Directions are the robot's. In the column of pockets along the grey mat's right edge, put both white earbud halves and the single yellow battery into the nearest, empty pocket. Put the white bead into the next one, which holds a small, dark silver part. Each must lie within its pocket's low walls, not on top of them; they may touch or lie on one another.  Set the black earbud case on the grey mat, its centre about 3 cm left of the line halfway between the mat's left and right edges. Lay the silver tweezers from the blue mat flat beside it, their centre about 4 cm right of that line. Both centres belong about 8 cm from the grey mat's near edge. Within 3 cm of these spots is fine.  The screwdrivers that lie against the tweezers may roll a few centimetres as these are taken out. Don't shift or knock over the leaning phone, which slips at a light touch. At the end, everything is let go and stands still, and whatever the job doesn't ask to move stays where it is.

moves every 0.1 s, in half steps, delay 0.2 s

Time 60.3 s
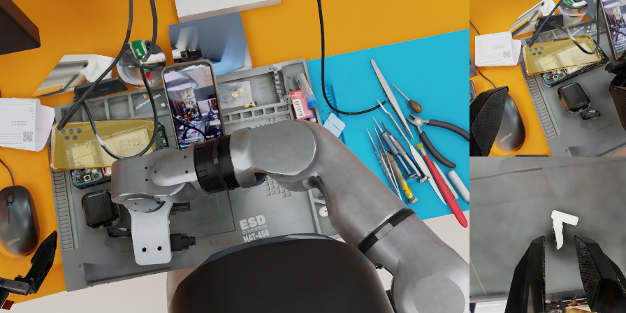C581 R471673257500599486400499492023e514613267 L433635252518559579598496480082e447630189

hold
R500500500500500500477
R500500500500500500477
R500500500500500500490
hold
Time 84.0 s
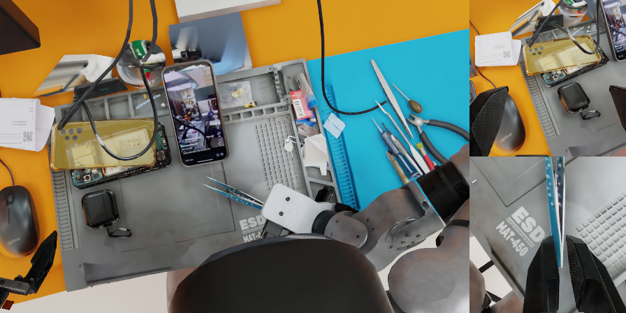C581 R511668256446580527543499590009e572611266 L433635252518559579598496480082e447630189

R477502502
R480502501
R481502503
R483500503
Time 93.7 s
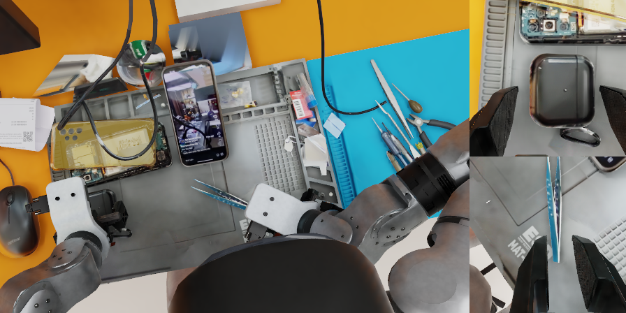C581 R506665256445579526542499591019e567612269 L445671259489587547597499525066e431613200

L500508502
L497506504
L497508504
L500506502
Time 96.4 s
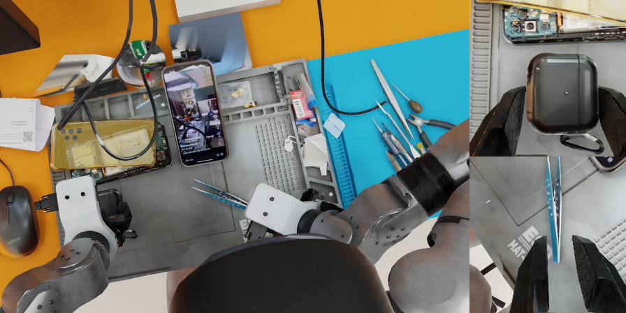C581 R506665256445579526542499591019e567612269 L449669260491587548598499520053e431615201

L533500497500510502490
L529500497500510502490
L529502495500510502490
L530502493500510502490
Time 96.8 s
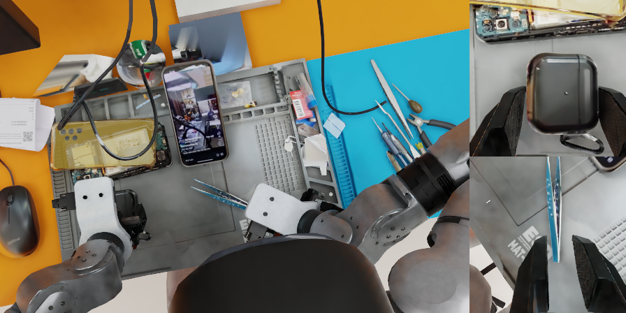C581 R506665256445579526542499591019e567612269 L456669259494587549599499514053e432617202

L533500495500512500490
L533500495500512500490
L534502493500512500490
L531502495500510500490
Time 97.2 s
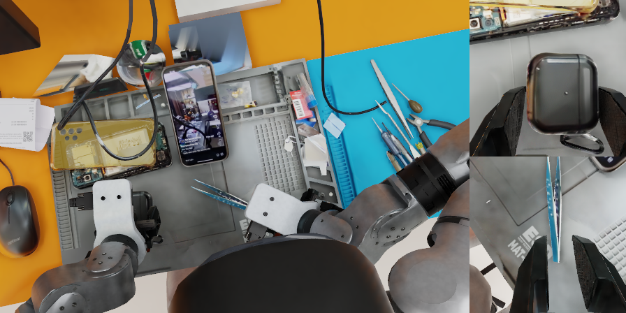C581 R506665256445579526542499591019e567612269 L461669259497587549600499507053e432620203

L529502495498510502490
L529500495500510502490
L530502493498510500490
L528502490498510500490
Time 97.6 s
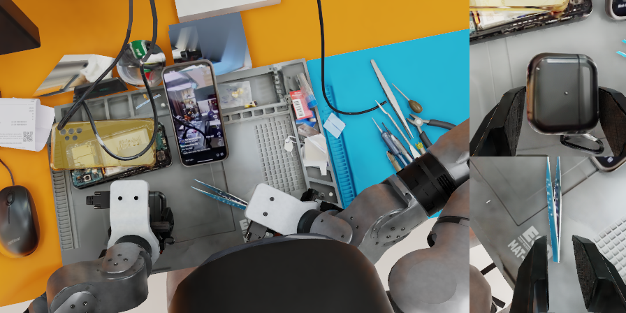C581 R506665256445579526542499591019e567612269 L466669259500587550600499501053e433624206

L525500494498508500490
L523500494498508500490
L521502493498506500490
L519502493498506500490
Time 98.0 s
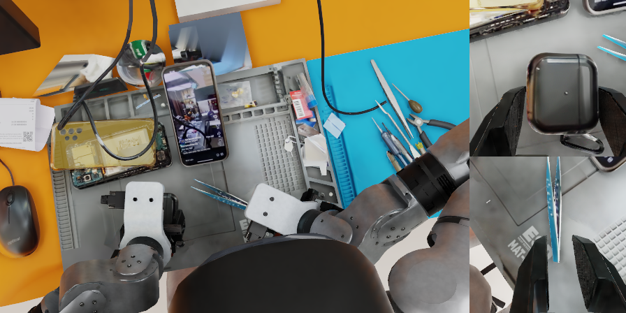C581 R506665256445579526542499591019e567612269 L470669258502587550600500496053e435627208

L519500495498506500490
L515502496
L515506494498504498490
L513508494
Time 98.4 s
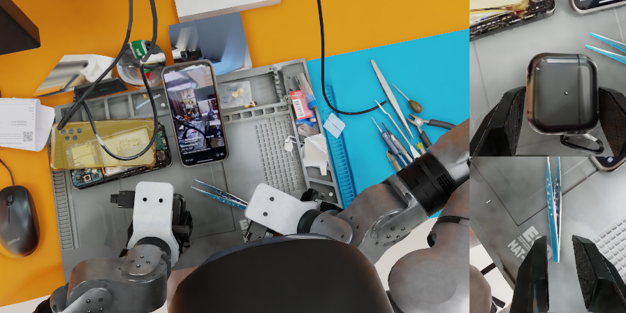C581 R506665256445579526542499591019e567612269 L473669258503587550600500493053e436629209

L509508497500504500490
L509508495
L507508497
L509508497500504500490
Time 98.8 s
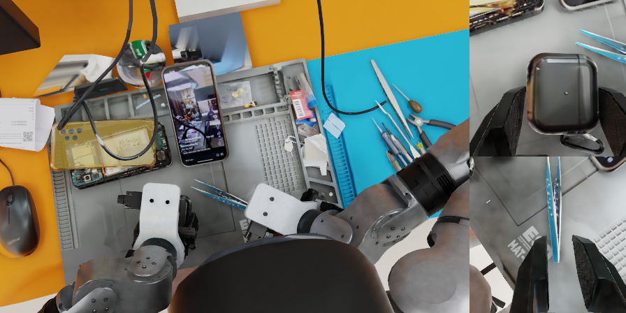C581 R506665256445579526542499591019e567612269 L475670258505587549600500491053e437631209

L509508497
L509506497
L507508497
L502510498
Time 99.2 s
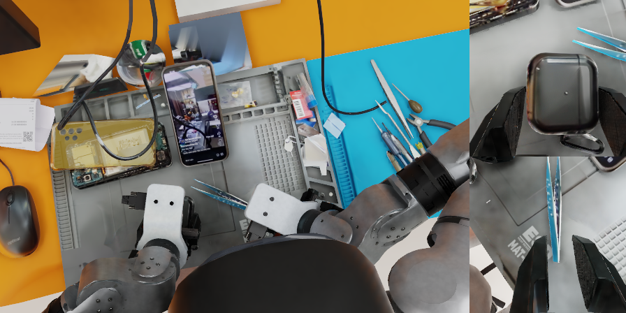C581 R506665256445579526542499591019e567612269 L476671257505587549599500490053e438632209

L500510498
L503512496
L503510496
L503508496
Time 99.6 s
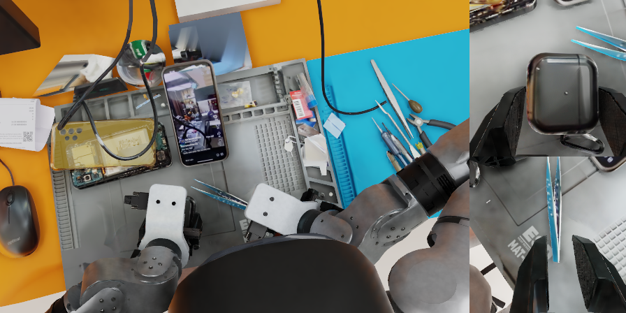C581 R506665256445579526542499591019e567612269 L476672258505587550599500489053e438632209

L503504496
L503504496
L503502494
L503502496
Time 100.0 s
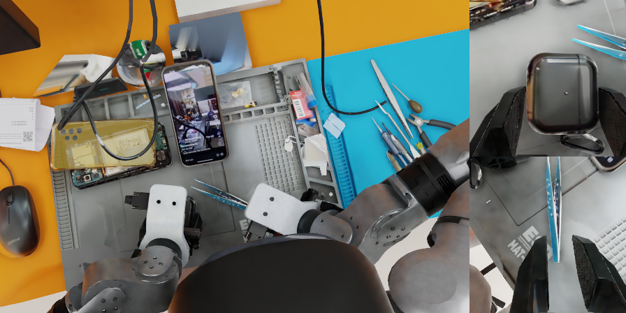C581 R506665256445579526542499591019e567612269 L476672258505587550599500489053e438633209

L503502496
hold
hold
hold
hold
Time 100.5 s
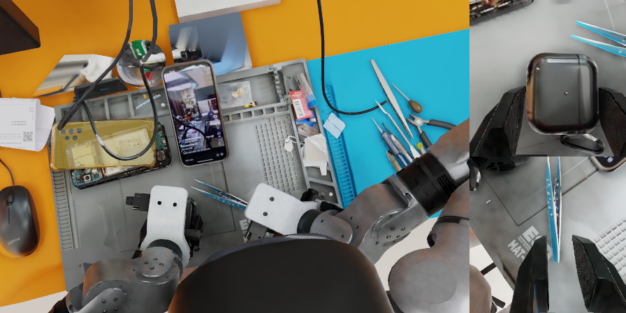C581 R506665256445579526542499591019e567612269 L477673257505587549599500489053e438633209

L502500500500500500514
L500500500500500500513
L500500500500500500510
hold
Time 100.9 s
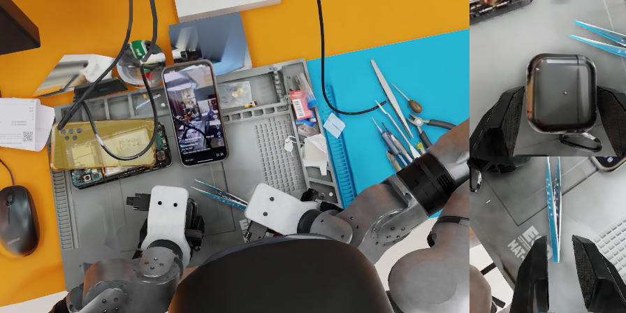C581 R506665256445579526542499591019e567612269 L477673257506587549599500489059e438633209

hold
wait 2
L500488502
L500476502
L502466500
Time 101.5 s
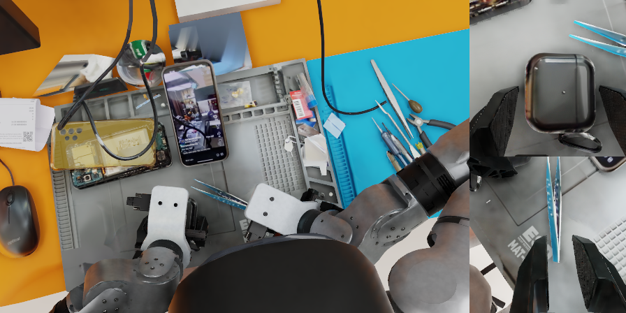C581 R506665256445579526542499591019e567612269 L477673257505587549599500489065e438633209

L502464498
L502464498
L502466498
L504478499e496496512
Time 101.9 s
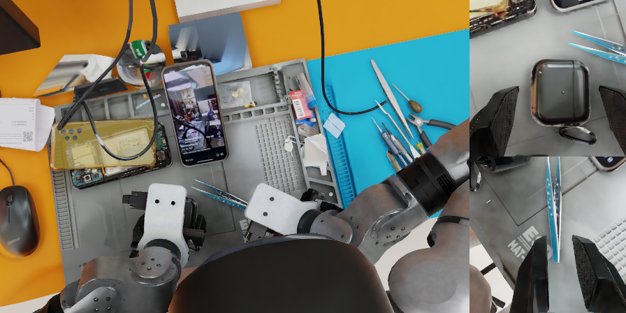C581 R506665256445579526542499591019e567612269 L477668257505587549599500489065e437631211

L504490499
L504494499
L504494501
L504496501e497496504
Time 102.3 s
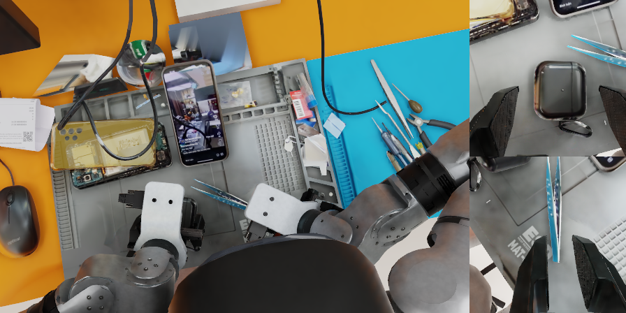C581 R506665256445579526542499591019e567612269 L476665257505587549599500490065e436631213

L504496499
L504498499
L506496499
hold
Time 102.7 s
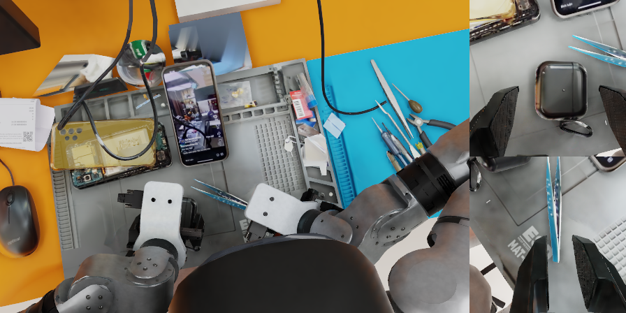C581 R506665256445579526542499591019e567612269 L476664257505587549599500490065e436631213

Le495494503
L504496501e495494503
L504496501
L504498499
